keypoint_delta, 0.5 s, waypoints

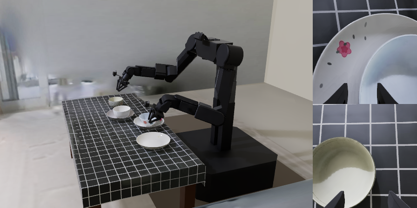R -286 688 2207, -53 81 -24, -34 5 94, 42. L -39 743 1746, -60 79 12, -17 -27 95, 28. Camera 808, 0 34 94, 100 0 0

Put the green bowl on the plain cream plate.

R500499503500500498498501506 L498450477494498504500501480
